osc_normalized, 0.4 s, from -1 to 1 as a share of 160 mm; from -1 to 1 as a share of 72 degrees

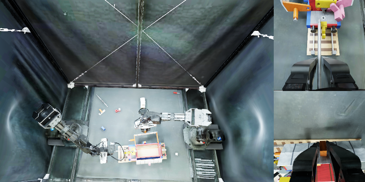R 14 -68 95, -21 -4 -98, 13 -99 2, 11. L -129 154 92, 4 -57 -82, -100 -9 2, 7. Camera -229 15 1235, 45 -1 -89, 2 -100 2

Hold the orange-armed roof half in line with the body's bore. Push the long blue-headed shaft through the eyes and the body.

[0.009, -0.044, 0.017, 0.012, -0.006, 0.001, 1.00, 0.000, 0.000, 0.000, 0.000, 0.000, 0.000, 1.00]
